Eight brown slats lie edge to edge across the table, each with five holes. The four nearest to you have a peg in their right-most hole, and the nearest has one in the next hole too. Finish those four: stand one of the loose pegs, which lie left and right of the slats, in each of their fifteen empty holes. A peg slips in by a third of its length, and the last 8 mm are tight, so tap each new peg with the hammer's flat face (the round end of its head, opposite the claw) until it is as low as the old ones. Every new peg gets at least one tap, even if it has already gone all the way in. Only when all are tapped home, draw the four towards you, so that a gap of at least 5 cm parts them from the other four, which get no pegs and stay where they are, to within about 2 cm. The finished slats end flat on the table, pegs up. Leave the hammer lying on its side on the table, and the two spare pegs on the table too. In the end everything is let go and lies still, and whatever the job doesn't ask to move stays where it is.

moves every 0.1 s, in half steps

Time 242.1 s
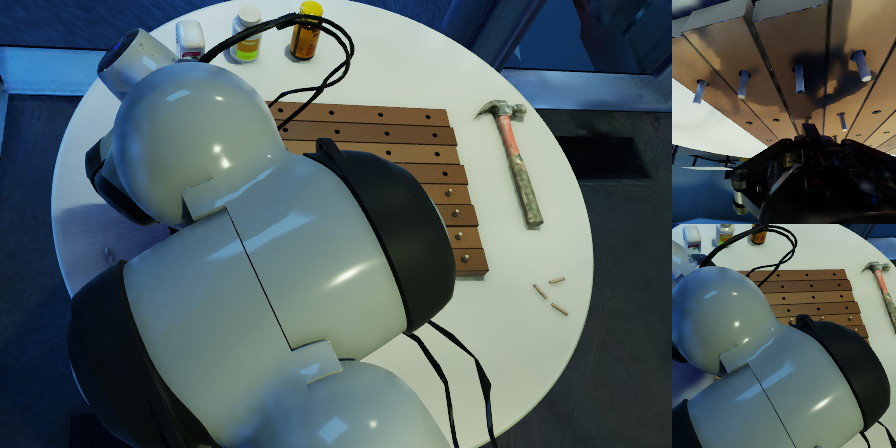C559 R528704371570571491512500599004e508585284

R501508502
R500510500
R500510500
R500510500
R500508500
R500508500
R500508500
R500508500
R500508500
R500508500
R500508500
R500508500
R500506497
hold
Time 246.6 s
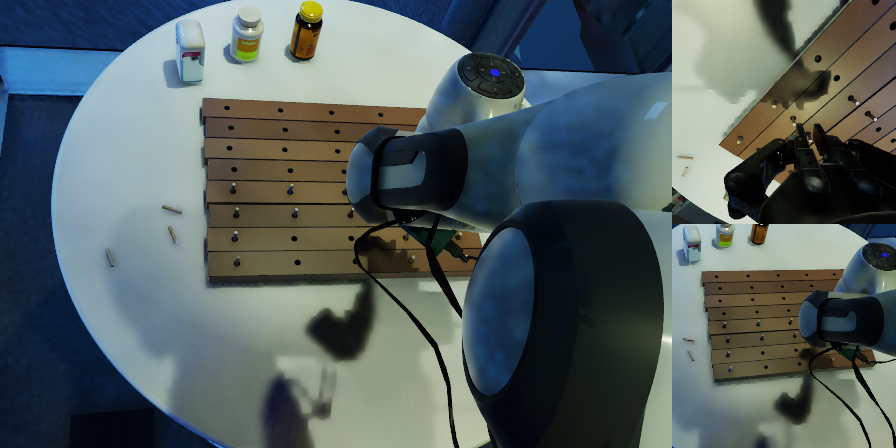C559 R570694365507599508422501563017e554556269

R556498487475448517500
R557502491472448517500
R559508494471448515500
R560514499471450515500
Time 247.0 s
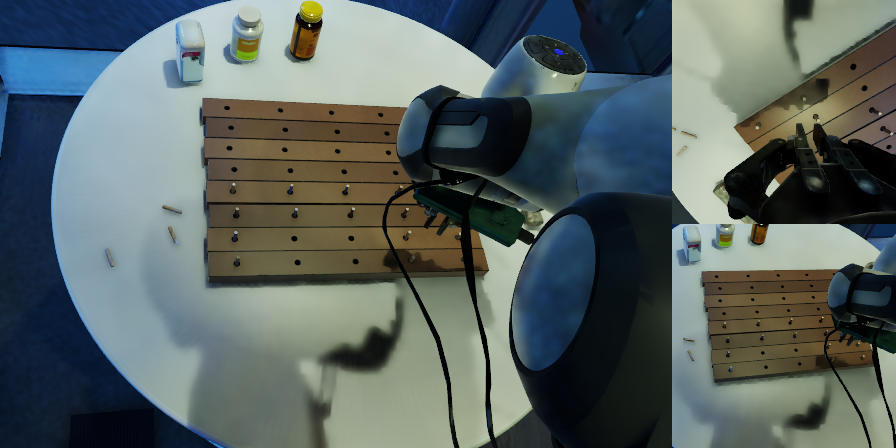C559 R580691362499600495409502541017e560557270

R561518500470450514500
R562520502469450512500
R565520502469450509500
R570520501468448505500
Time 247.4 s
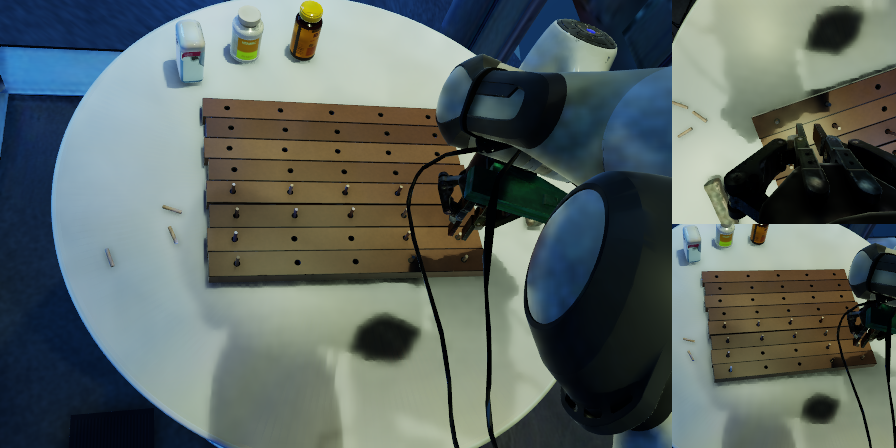C559 R589691360496598480402500519017e565562276

R572518501467448503500
R574518500467448500500
R577518501466448499500
R580518501466448496500
